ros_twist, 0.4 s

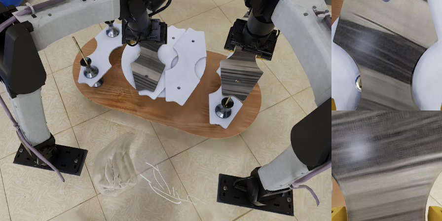R 336 -212 366, 28 -6 -96, -17 -99 2, 61. L 381 77 305, 38 0 -93, 12 -99 5, 76. Camera -101 -75 875, 41 8 -91, 18 -98 -1

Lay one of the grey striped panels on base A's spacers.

right_twist: {linear: {x: -0.006, y: 0.000, z: -0.047}, angular: {x: 0.01, y: -0.04, z: 0.01}}
right_gripper: {position: 0.050}
left_twist: {linear: {x: 0.000, y: 0.000, z: -0.045}, angular: {x: 0.05, y: 0.06, z: 0.00}}
left_gripper: {position: 0.076}
